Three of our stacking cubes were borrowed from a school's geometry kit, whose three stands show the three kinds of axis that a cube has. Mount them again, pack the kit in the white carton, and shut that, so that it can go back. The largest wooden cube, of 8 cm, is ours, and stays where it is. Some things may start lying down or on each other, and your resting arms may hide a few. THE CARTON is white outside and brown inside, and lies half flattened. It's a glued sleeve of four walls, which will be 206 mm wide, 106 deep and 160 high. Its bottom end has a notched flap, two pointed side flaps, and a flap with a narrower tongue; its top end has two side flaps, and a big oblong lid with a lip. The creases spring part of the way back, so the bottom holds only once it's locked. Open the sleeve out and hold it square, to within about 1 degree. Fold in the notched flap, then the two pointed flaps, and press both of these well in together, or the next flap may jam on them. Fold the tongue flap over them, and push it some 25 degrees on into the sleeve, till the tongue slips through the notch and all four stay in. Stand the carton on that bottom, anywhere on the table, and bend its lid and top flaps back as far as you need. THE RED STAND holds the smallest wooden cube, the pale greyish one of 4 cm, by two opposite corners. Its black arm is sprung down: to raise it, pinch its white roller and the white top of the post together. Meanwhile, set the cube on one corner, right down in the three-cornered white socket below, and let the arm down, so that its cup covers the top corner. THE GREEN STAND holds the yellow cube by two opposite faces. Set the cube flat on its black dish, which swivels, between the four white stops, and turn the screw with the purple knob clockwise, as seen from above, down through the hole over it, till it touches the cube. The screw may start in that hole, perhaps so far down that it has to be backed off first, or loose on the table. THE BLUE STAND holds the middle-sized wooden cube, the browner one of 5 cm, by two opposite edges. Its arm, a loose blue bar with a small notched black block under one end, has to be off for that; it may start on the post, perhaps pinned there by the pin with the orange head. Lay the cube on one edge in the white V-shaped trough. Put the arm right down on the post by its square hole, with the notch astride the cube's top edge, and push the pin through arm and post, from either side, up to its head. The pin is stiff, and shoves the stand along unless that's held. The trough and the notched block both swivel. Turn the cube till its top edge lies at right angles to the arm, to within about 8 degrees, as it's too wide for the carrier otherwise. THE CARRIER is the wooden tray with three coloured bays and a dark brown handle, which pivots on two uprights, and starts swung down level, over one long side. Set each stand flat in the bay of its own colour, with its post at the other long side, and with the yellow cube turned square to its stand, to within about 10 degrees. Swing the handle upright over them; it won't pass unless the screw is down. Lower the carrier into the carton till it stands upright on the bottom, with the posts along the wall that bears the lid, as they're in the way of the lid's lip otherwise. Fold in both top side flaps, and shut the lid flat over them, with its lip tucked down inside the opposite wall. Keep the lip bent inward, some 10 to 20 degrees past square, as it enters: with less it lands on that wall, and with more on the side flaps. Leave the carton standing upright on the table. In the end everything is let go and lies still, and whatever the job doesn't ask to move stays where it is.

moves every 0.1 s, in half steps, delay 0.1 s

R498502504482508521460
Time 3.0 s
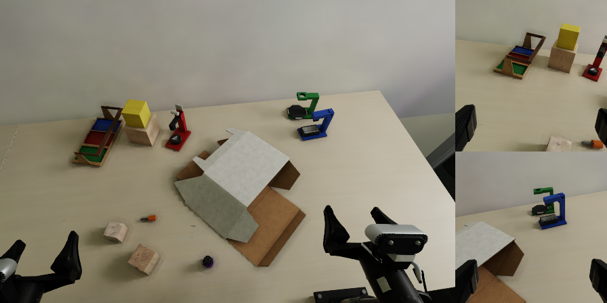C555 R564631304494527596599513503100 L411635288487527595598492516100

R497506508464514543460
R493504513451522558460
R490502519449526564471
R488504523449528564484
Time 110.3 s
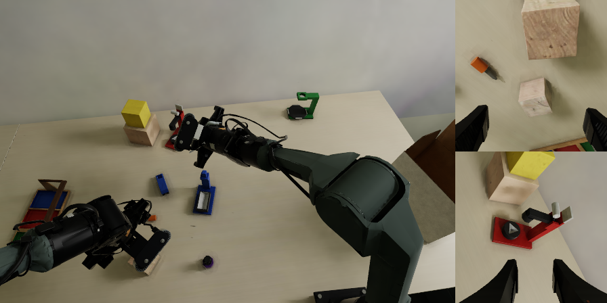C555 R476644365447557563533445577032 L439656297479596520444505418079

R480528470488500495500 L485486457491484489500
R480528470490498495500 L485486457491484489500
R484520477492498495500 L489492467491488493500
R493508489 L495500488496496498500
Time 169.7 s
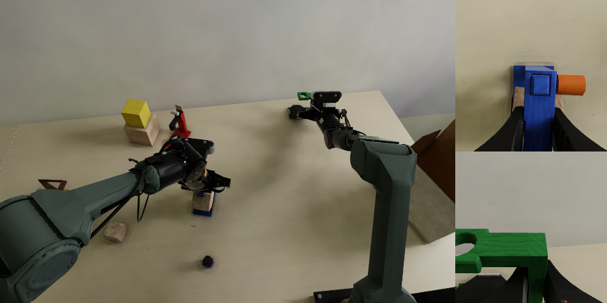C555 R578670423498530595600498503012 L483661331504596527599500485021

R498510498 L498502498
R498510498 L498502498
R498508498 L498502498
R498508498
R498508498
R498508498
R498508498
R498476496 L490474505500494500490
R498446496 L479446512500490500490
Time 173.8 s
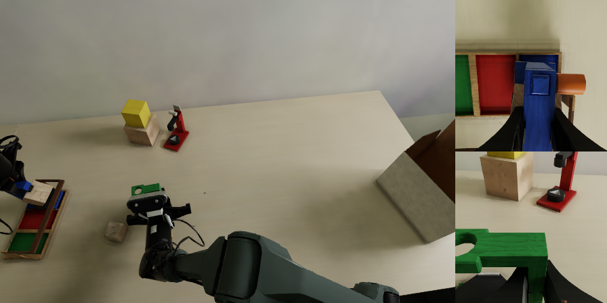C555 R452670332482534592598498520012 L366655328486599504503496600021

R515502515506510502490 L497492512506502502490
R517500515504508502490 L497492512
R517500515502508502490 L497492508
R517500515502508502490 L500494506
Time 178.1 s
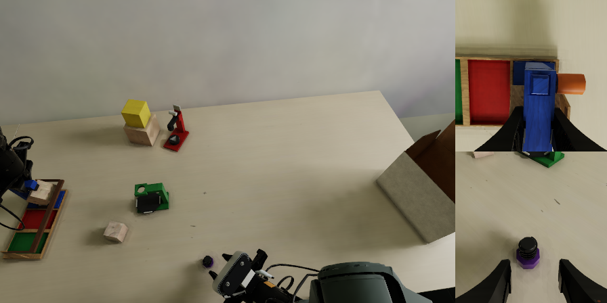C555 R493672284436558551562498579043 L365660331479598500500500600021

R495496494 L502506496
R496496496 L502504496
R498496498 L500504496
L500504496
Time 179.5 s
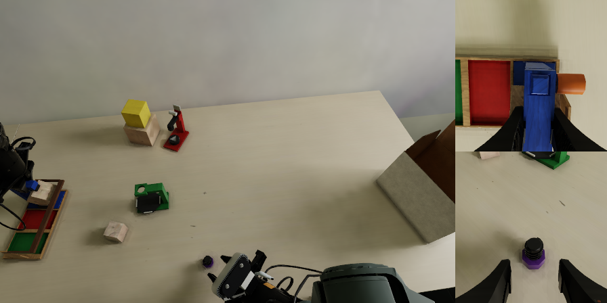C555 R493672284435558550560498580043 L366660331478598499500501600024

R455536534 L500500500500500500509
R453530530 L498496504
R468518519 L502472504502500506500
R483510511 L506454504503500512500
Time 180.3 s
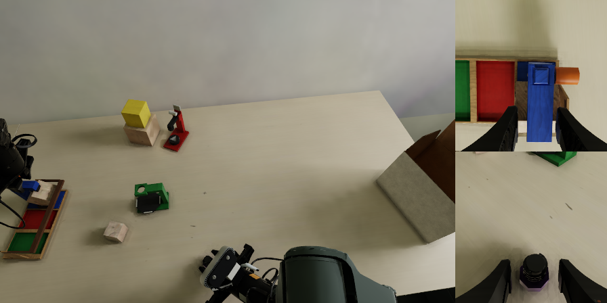C555 R486678288435558549559498581043 L367655330471596498500502600033

R494500503 L506460504503500508500
R496500502 L506462504503500508500
L504466504503500506500
L504468504503500506500
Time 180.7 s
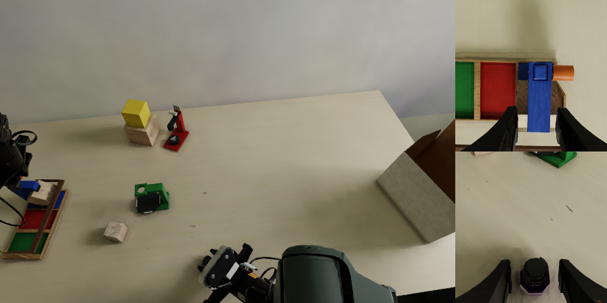C555 R486678289435558550559498580043 L368651330468595498500502600033

L504468504502500506500
L504468504502500506500
L504472504
R500500500500500500464 L502478504
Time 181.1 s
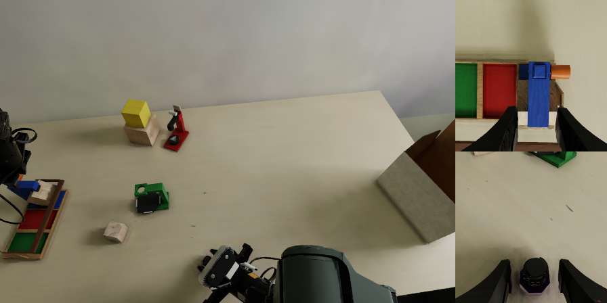C555 R486678289435558550559498580043 L368648330466594498500502600033

R500500500500500500464 L502482504
R500500500500500500479 L502484506
R500500500500500500488 L502484506
R500500500500500500488 L502486506
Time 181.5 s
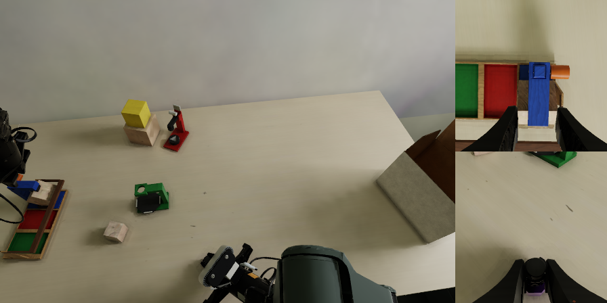C555 R486678289435558550559498580020 L368647330465594498500502600033

R500500500500500500488 L502488504
L502494502
hold
hold
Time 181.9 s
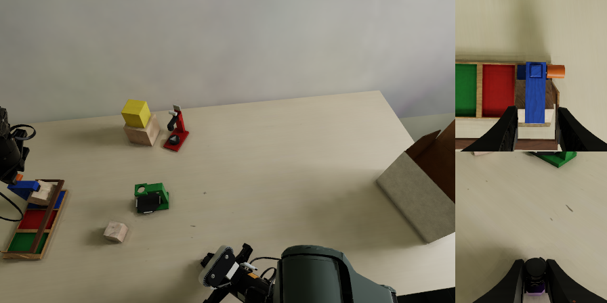C555 R486678289435558550559498580020 L368646331465594499500501600033

hold
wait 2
R500472506498504502490 L542500503497518486517
R499446512496508504490 L584500507494538471517
R497444540481528509490 L630512509496560455509
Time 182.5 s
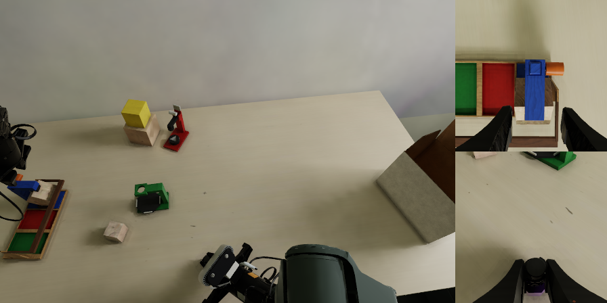C555 R485676289434557550560500580020 L370645331467594500504502600045

R499456566467548511490 L660526509497572444500
R499464580455560516490 L672528506501576440500
R499464580446564522490 L676524506507576440500
R494454570441558531490 L674510506515574443500
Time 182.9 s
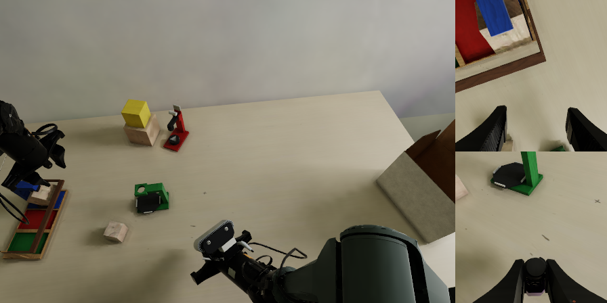C555 R484667300443560556578517561020 L394647332497600506541496591050

R491446559439554537490 L670498506521574445500
R488446549437548539490 L664486507530570448500
R486452543435544539490 L658476507536566449500
R489464537431542536490 L650466506542560449500
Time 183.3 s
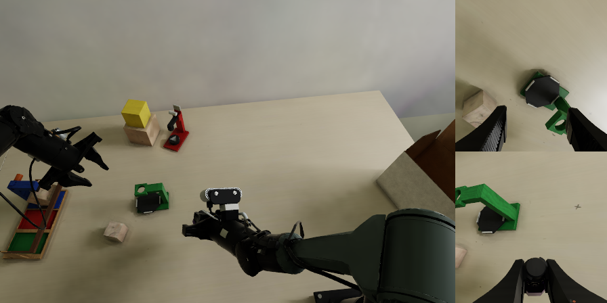C555 R482658313447568552584552517020 L424645332534593511571467562050

R491474531429540536490 L642458506546556452500
R496488524430538526490 L632450507550550454500
R497496510450522522490 L586464507537532469500
R495506508446522524490 L582460509539528469500
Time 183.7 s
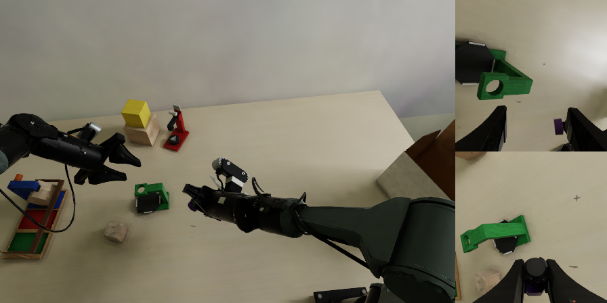C555 R481655320446575539573565477020 L445638332560578517572437529050

R489502509439522533490 L584452509545526468500
R481488516430524540490 L596440508555530462500
R474466520430520548490 L591430511563526463500
R472450522429518554490 L583426513565520465500
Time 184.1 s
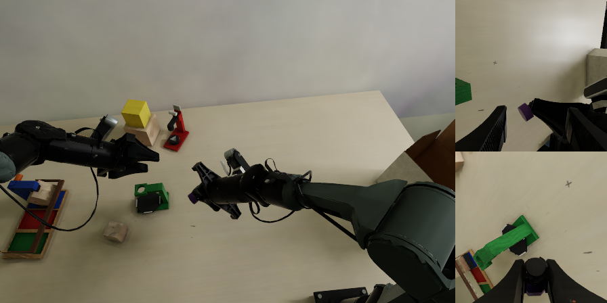C555 R481655324439575526556564448020 L457631332574563523564423504050

R475430530433516561490 L553450512546510478500
R479414538439516563490 L523474510525502488500
R490396547444514568490 L503494508508496495500
R500384554450512570490 L500502506
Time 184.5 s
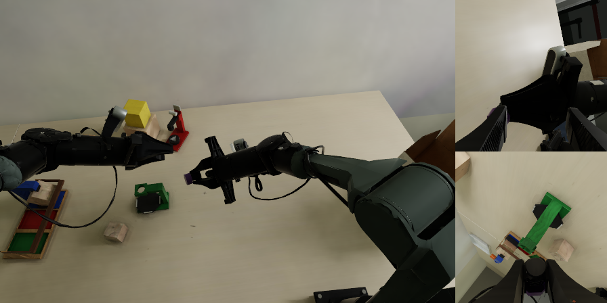C555 R478644333418556511525552418020 L465624333583547530554418480050

R499414532468504550490 L498502506
R495446508484498529490 L498502506
R491474491493496513490 L500502504
R489482485495494510490
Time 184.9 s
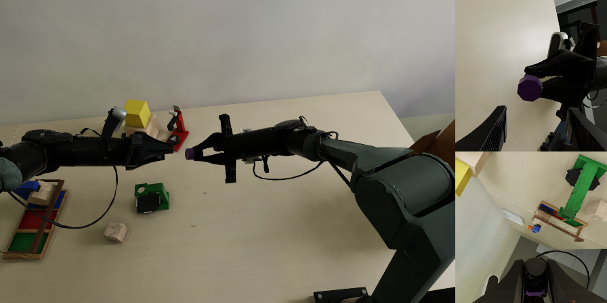C555 R479636339410542509511544411020 L465624334583547531553418481050

R491484487495494510490
R491484487497494508490
R493486491498496506490
R494490496
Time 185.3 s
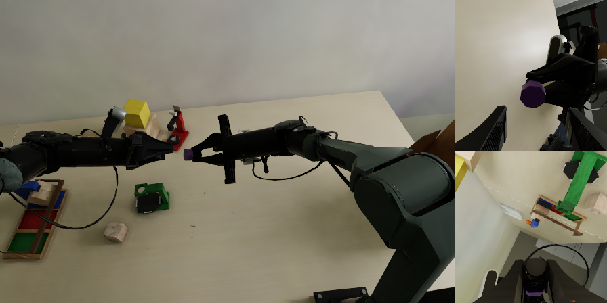C555 R478634338408539507512543411020 L465624334583546532553418481050

R496494498
R498496498
hold
hold
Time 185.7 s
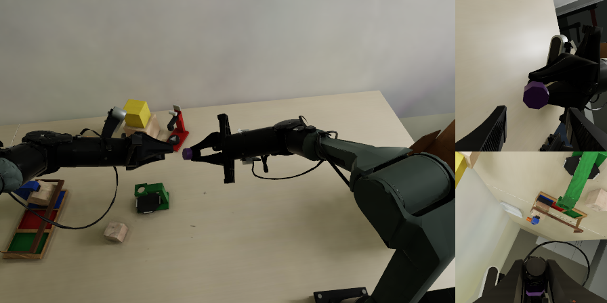C555 R478634338408539506512543410020 L465624334583546532553418481050

L516508503506506502500
L530516504512510503500
L528516504512508503500
L527518508510506501500
L525520508506504500500
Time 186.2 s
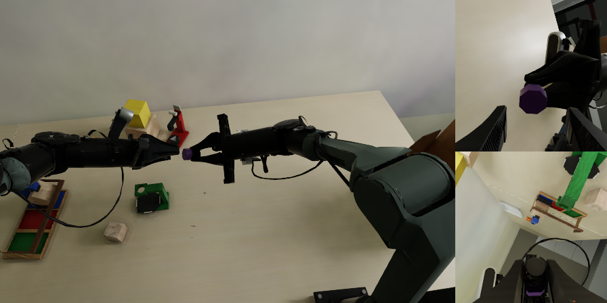C555 R478634338408539506512543410020 L469625334584545531554420473050

L528522506506504502500
L520518506
L516516505
L516514505
